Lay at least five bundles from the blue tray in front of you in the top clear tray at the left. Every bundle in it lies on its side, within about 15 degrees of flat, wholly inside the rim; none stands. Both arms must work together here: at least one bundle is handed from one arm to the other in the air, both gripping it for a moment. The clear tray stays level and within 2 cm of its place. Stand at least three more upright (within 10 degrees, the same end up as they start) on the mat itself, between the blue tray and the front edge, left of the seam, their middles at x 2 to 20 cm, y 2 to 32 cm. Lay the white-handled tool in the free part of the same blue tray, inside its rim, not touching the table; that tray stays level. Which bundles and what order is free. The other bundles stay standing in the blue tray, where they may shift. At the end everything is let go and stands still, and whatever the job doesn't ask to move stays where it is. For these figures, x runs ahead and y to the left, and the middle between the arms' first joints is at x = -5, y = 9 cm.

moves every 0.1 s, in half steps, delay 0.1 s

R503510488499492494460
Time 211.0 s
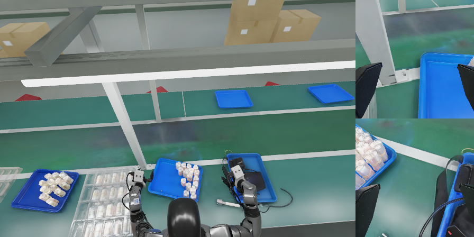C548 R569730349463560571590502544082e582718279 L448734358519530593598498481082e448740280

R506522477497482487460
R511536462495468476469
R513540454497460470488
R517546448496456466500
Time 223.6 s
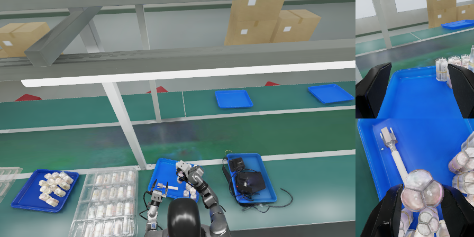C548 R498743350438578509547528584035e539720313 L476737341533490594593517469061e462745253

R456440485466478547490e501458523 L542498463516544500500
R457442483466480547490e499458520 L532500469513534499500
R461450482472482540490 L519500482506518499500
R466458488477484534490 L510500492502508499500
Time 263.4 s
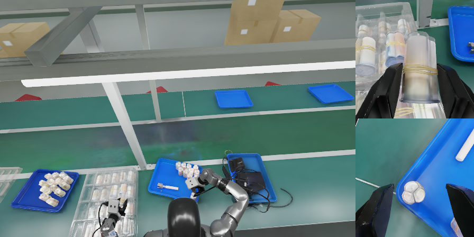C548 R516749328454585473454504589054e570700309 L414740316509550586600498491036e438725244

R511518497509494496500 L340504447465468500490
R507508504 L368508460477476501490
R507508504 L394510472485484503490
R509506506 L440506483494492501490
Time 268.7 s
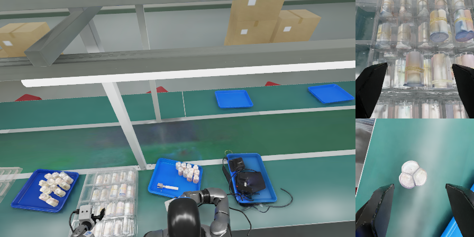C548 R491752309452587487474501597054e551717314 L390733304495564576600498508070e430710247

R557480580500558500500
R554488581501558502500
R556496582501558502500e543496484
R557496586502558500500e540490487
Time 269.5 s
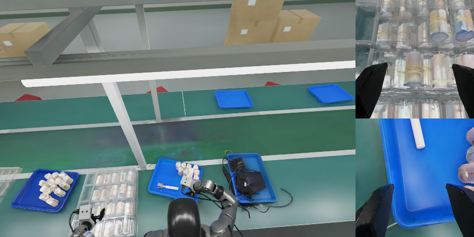C548 R512752338456587522545500589054e562718309 L390733304495564576600498508070e430710247

R560498584500558502500e508488502
R555498579499556504500
R542494566501546504500
R532494553503536503500
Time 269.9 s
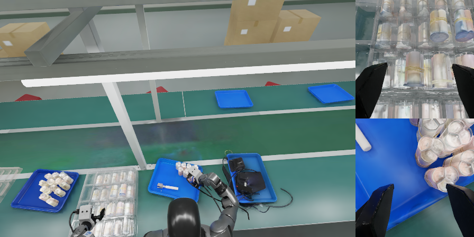C548 R523753351466588534572501569054e562717308 L390733304495564576600498508070e430710247

R515492532503518503500
R504490517503508503500e505486505
R500488510e507486504
R496492501
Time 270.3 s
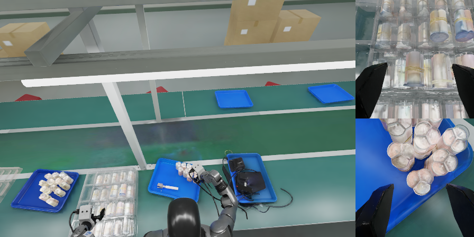C548 R526753355470587538578500562054e562717309 L390733304495564576600498508070e430710247

R492494500
R494492501
R496492501
R496496501
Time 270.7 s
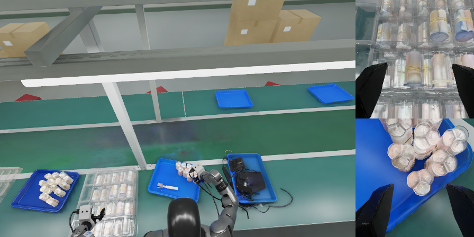C548 R525752355469587538578501563054e562716309 L390733304495564576600498508070e430710247

hold
hold
hold
hold
R500504502500506498490
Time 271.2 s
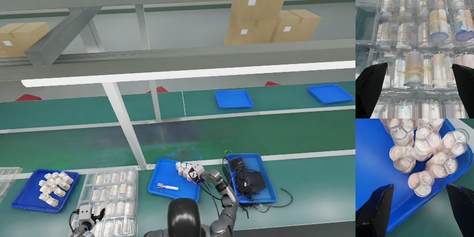C548 R525752355468587538578501563054e562716309 L390733304495564576600498508070e430710247

R499506504500510498490
R499508504498514500494
R503512503498514501500
R502510500498510501500e506496499
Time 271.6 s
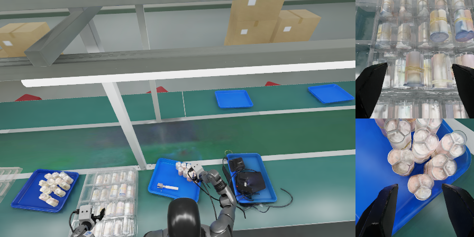C548 R524753356471587541581499558045e561717309 L390733304495564576600498508070e430710247

R504506501498506501500e511492498
R499526496
R497544497
R500552500
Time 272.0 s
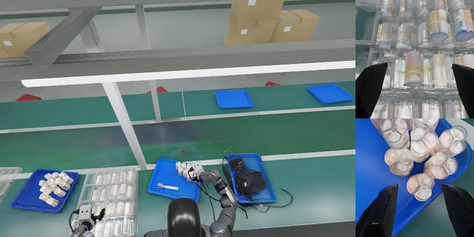C548 R524756356471587540583502556045e561718309 L390733304495564576600498508070e430710247

R502552500
R502542500
R502532500
R502520500500500498475
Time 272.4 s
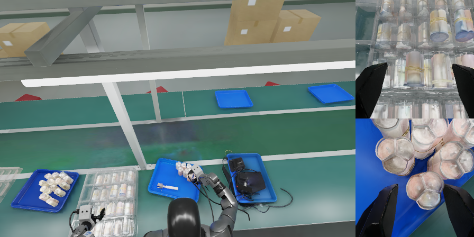C548 R524763356471587541583501556045e562720307 L390733304495564576600498508070e430710247

R502514499500500498475
R503510497499500498486
R503510497499500498486
R501480494499500498486
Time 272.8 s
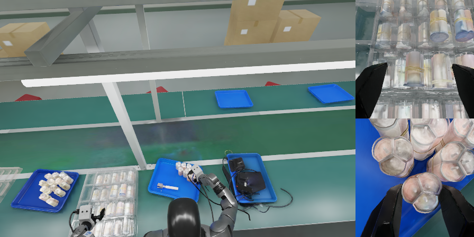C548 R524763356471586541583501556035e562719307 L390733304495564576600498508070e430710247

R500452492
R484444463498478500490e519470505
R467452441499456504490e531466499
R458476418498440501490
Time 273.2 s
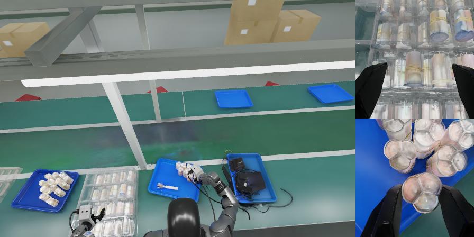C548 R524756352470587539577498564035e564717308 L390733304495564576600498508070e430710247

R448488409497436503490
R454492411500438502490
R459494414502440500490
R461496414500440500490
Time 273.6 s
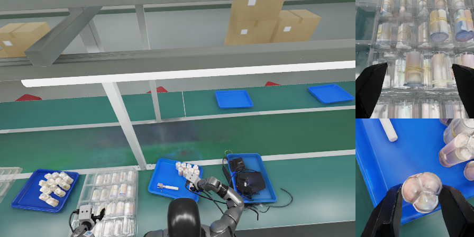C548 R515754336456587522547501588035e568713307 L390733304495564576600498508070e430710247

R462496417500440500490e505478505
R462494419502440500490
R461496414502440500490
R461498414500440500490
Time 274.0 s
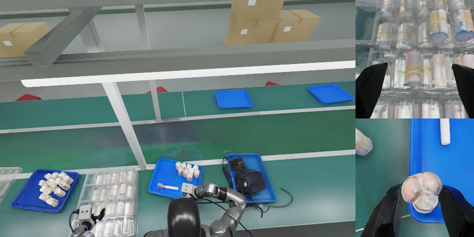C548 R508752321451587505511501599035e568710308 L390733304495564576600498508070e430710247

R461498416500440500490
R465514422500440500490
R470530429500442500490
R481554452502454500490
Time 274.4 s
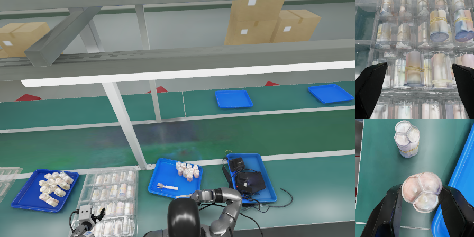C548 R502754307452587486474501597035e564710311 L390733304495564576600498508070e430710247

R488568472502464500490
R496562491502482500490
R499550498500492500490
R500528500
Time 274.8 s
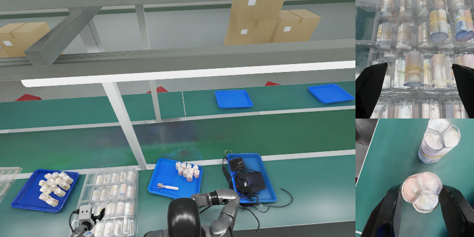C548 R500764304455587479460501592034e562712311 L390733304495564576600498508070e430710247

R498512500
R500508498
R502508499
R502508499500500498514
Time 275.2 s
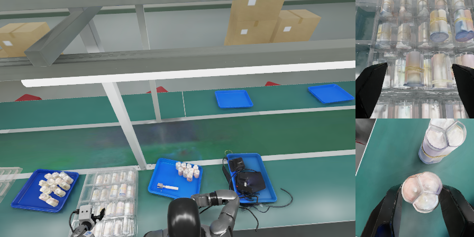C548 R500764304454586479459500591035e562713311 L390733304495564576600498508070e430710247

R502506499500500498513
R502476499500502498509
R500446500
R508420525500516502509
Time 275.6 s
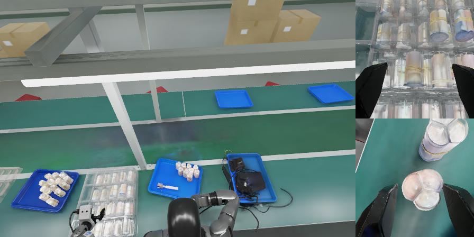C548 R500762304455587480459500591046e562711311 L390733304495564576600498508070e430710247

R519416550498530501508
R529438575498546501500
R531458586499552504500
R536482597500558502500
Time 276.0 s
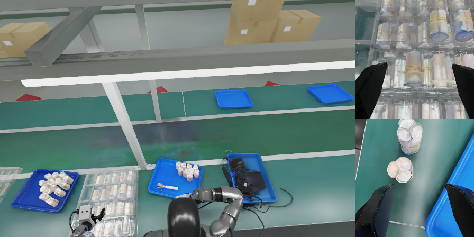C548 R505751315452587491482500598053e566706311 L390733304495564576600498508070e430710247

R537492602500560502500
R539496604500560502500
R541496604501562502500
R542496607501562502500e496516499
